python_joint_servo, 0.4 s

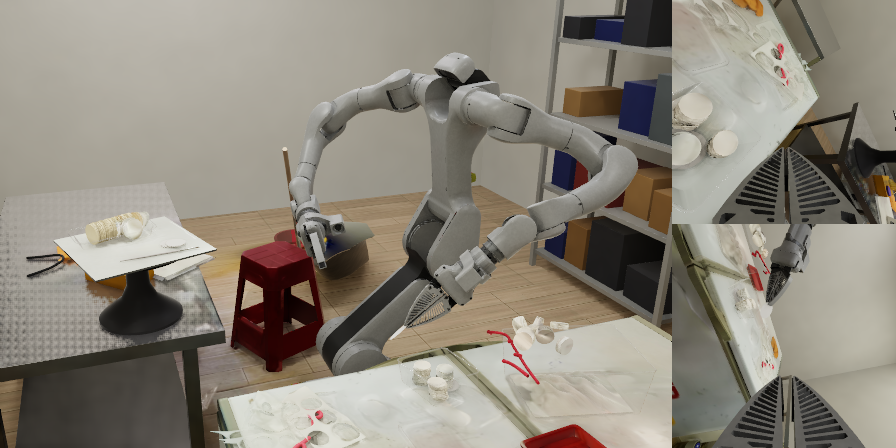R joints -20 -53 -114 -95 -28 27 -31, 419 92 187, 19 97 -13, 28 7 96, 12. L joints 156 21 -47 -137 -113 31 18, 305 400 140, 75 -12 -65, 52 -50 70, 1. Camera 956 1687 911, -32 -88 -34, -94 34 0
right.servo_j([-0.346, -0.929, -1.990, -1.656, -0.482, 0.468, -0.547])
right.gripper.move(0.012)
left.servo_j([2.720, 0.369, -0.815, -2.383, -1.965, 0.536, 0.323])
left.gripper.move(0.001)

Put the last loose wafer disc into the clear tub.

right.gripper.move(0.014)
left.servo_j([2.828, 0.651, -1.166, -2.363, -1.962, 0.933, 0.538])
left.gripper.move(0.000)
